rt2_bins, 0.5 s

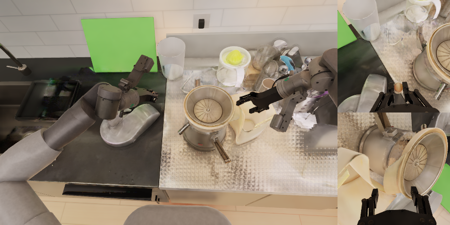R 508 -215 263, 9 58 -81, 13 80 58, 61. L 540 128 301, 63 -33 -71, -47 -89 0, 16. Camera 99 3 911, 50 9 -86, 5 -100 -7

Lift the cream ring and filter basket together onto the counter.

0 132 136 114 128 128 132 38 129 129 128 128 128 128 255
